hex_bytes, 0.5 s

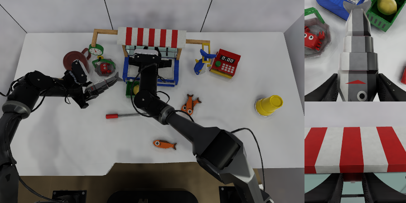R -1 590 402, 6 9 99, 100 0 -6, 22. L -220 665 262, 46 85 27, 50 1 -87, 46. Camera 757, 0 95 31, 100 0 0

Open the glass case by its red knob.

7EB80680E800800800D73800800800800800800A57
